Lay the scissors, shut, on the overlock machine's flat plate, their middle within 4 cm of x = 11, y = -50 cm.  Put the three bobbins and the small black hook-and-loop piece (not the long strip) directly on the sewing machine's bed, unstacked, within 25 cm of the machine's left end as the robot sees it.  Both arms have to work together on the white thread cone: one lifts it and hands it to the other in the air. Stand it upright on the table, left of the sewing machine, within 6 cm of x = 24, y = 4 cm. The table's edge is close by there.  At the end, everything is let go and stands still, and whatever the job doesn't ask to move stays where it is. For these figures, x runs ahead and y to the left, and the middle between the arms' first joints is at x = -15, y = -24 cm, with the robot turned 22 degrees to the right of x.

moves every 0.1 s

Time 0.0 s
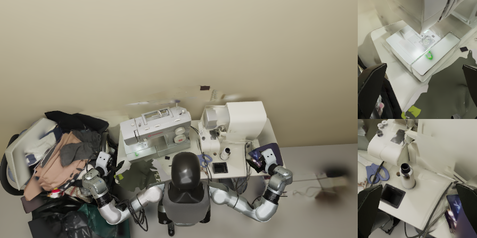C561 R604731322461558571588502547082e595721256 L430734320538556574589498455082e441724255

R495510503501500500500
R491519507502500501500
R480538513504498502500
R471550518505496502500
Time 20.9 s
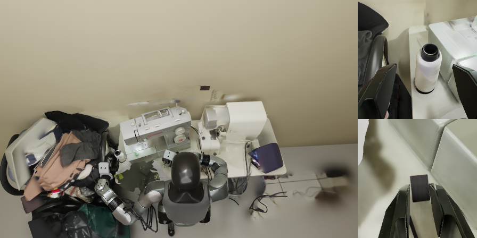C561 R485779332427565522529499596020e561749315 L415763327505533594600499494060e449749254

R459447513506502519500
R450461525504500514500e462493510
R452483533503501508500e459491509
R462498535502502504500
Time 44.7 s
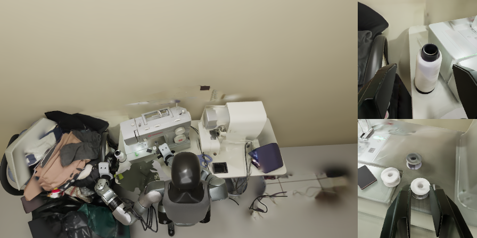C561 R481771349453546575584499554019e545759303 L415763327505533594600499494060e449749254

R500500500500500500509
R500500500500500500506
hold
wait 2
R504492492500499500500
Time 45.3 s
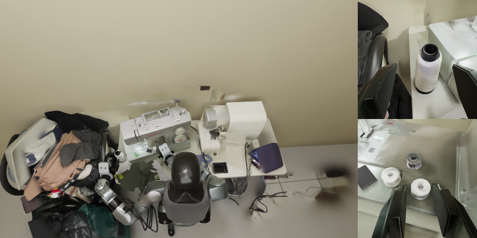C561 R481771349453546575584499554027e545760303 L415763327505533594600499494060e449749254

R508485485500497500500
R520475473498490500500
R529470466497484500500
R544481467493484501528
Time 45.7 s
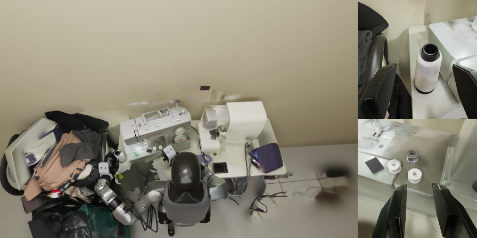C561 R489763341446548569579500562032e551761302 L415763327505533594600499494060e449749254

R552493470490486502528
R562510479487492501518
R562517483487495502500
R560523489488498500500e564487468
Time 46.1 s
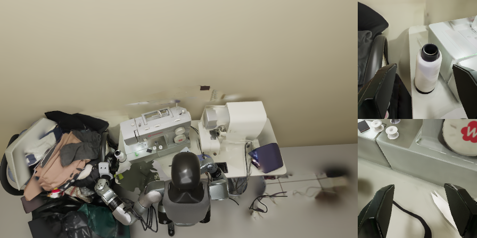C561 R511768334441558556574510567055e569761295 L415763327505533594600499494060e449749254

R556523492490500499500e558481466
R553523499493501497500
R549523500494501497500
R554526503497498491500
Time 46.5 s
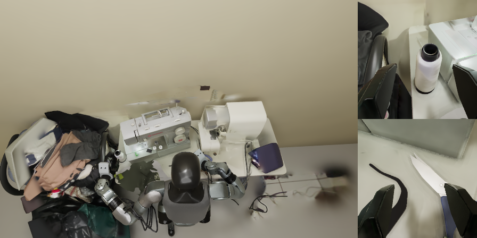C561 R530778332444567548574514566055e586754283 L415763327505533594600499494060e449749254

R557530504499495488500
R549526505502492486500
R537522504504489487500
R520512503503493492500
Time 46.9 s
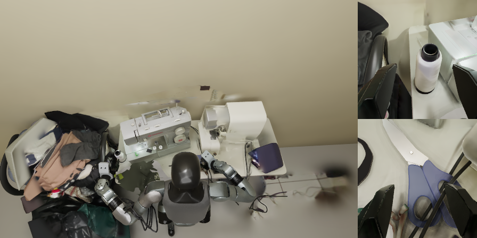C561 R544787333449574544568502573055e593745278 L415763327505533594600499494060e449749254

R511507502502497495500
R505502501
R505502501
R505501501
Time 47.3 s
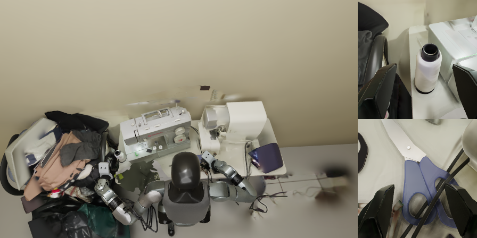C561 R545788333450574544566500575055e594744278 L415763327505533594600499494060e449749254

R505501500
R504501501
R503500501
R503500501
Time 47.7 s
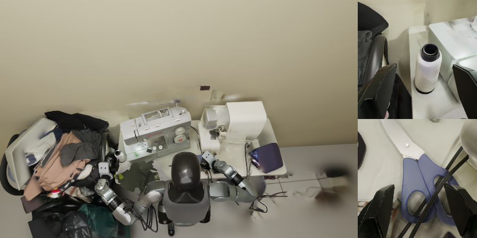C561 R546788333451575544567500575055e594744278 L415763327505533594600499494060e449749254

hold
hold
hold
hold
R496509502
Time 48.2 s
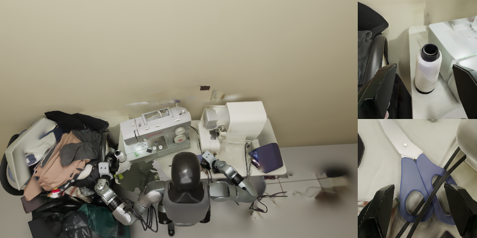C561 R546788333451575545567500574055e594744278 L415763327505533594600499494060e449749254

R491519505500501500500
R491522505
R494520502
R498511500500500500460
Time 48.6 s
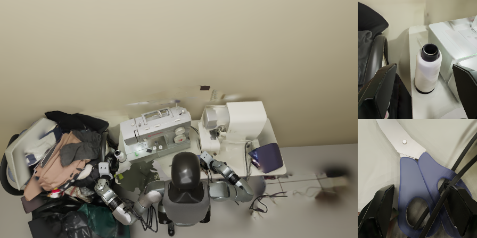C561 R544794335451575545568500573052e592747279 L415763327505533594600499494060e449749254

R498504500500500500460
R498501500500499500460
R498501499500499500460
R498501499500499500460
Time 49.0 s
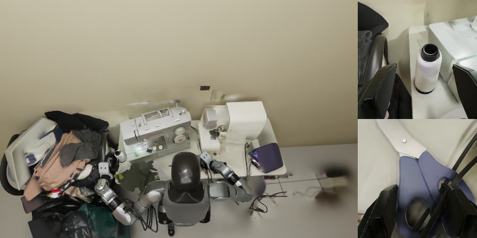C561 R544795335451575545568500573048e591748279 L415763327505533594600499494060e449749254

hold
R498501499
hold
hold
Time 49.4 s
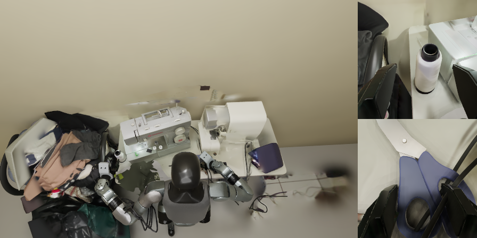C561 R544795335451575545567499574048e592747279 L415763327505533594600499494060e449749254

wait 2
R504490495499499500490
R508480491498498500490
R517462484497495499490
R519447483499492500490
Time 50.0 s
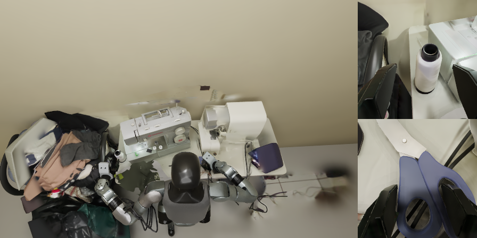C561 R549789330453578540565500576048e595741277 L415763327505533594600499494060e449749254

R521439489500494500490
R517434500502497503490
R517434519505506505490
R521437530506514505490
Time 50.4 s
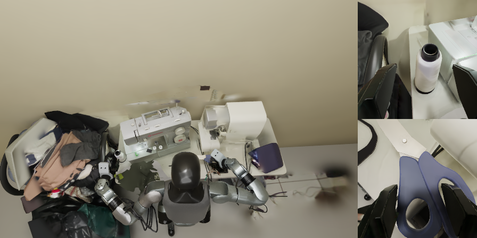C561 R557770330452579539565501576048e599727274 L415763327505533594600499494060e449749254

R524451541508524506490
R528466544508530505490
R516484542505527504490
R504496538501522502490
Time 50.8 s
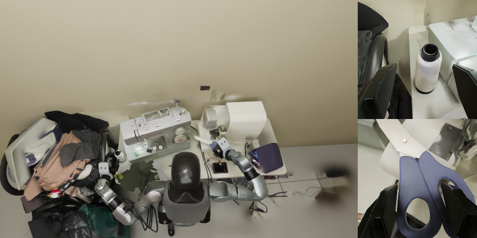C561 R563759345464572559584498554048e599726280 L415763327505533594600499494060e449749254

R491509529497515500490
R486517524495511500490
R488520514494507500490
R495519508495505499490
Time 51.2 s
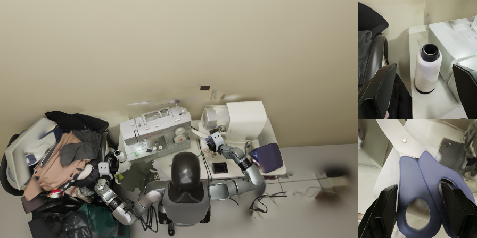C561 R558763353470574560589499546048e597728291 L415763327505533594600499494060e449749254

R501511503497503499490
R501501504
R503499503
R503499503
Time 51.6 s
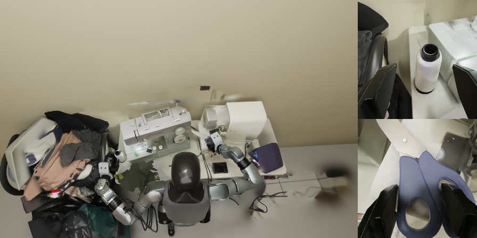C561 R557765353471575559589499545048e596729293 L415763327505533594600499494060e449749254

R503499503
R503499502
R503499502
R503499502
R503499502
R503499502500502500514
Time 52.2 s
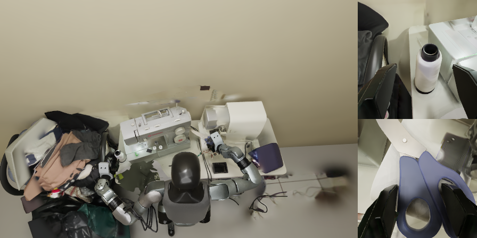C561 R557765353471575559589499545048e596729293 L415763327505533594600499494060e449749254

R503499502501501500505
R502499501
R501497502
R501497501
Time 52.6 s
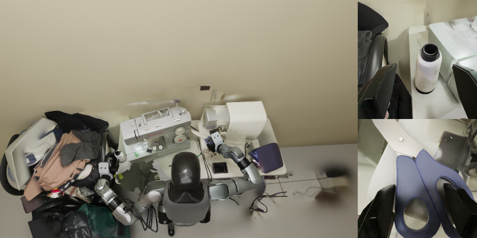C561 R558765354472575559590499544053e596729292 L415763327505533594600499494060e449749254

R501498501
R501498501
R503487496501499500500
R506477492502498501500
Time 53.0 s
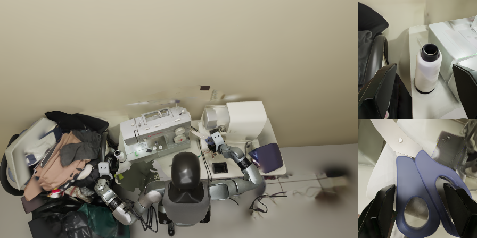C561 R560763353473575560590498544053e597727291 L415763327505533594600499494060e449749254

R509474485504495503500
R508477482506493505500
R509477484510491505500
R510474490514490504500
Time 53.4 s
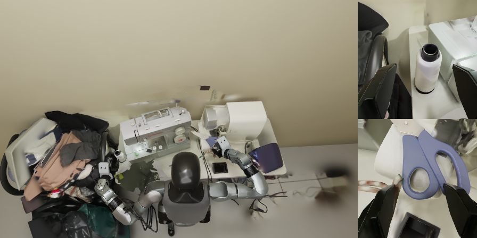C561 R564760344465574558587503550053e599723280 L415763327505533594600499494060e449749254

R507478498512493502500
R504483504509497500500
R501491504504499499500
R500497502
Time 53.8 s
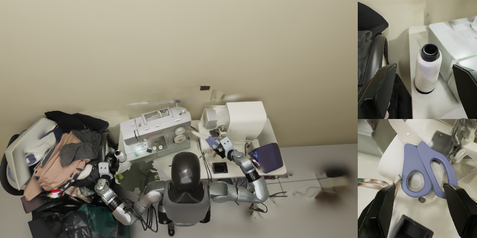C561 R566755344461568562585499553053e599725276 L415763327505533594600499494060e449749254

hold
hold
hold
hold
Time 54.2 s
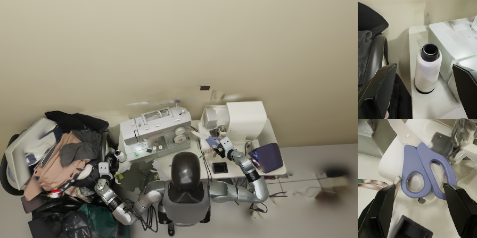C561 R566755344461568562584499553053e599725276 L415763327505533594600499494060e449749254

hold
hold
hold
hold
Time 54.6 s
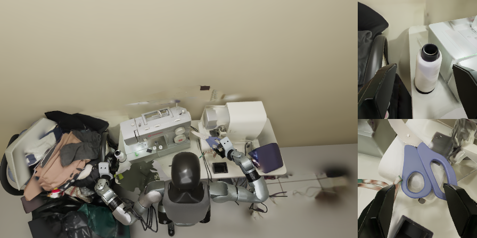C561 R565755344461568562584499554053e599725276 L415763327505533594600499494060e449749254

hold
hold
hold
hold
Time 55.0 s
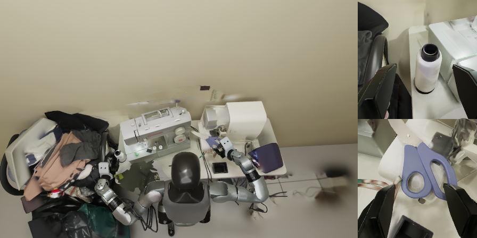C561 R565755344461568562584499554053e599725276 L415763327505533594600499494060e449749254

hold
hold
hold
hold
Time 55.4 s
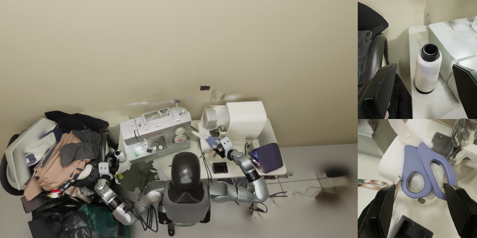C561 R565755344461568562584499554053e599725276 L415763327505533594600499494060e449749254

done
